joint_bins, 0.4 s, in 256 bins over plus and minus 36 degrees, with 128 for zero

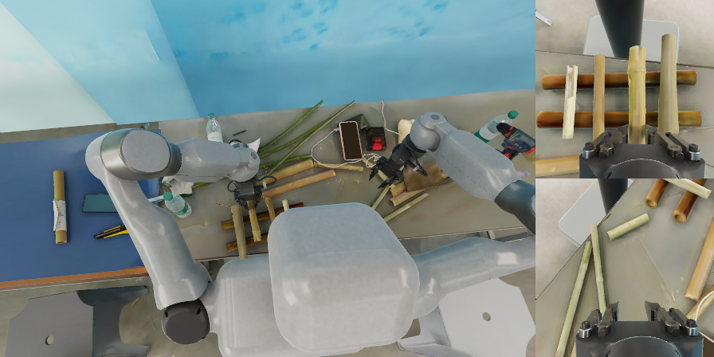R joints 88 22 -140 101 22 24 -70, 347 -370 157, -16 21 -96, 79 62 0, 39. L joints 114 78 -61 -113 -21 -20 36, 304 82 127, -23 -4 -97, -13 99 -2, 24. Camera 26 40 1198, 34 -2 -94, -9 -100 -1

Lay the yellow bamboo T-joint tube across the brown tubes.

128 128 128 128 128 128 128 112 129 127 121 125 119 134 137 0
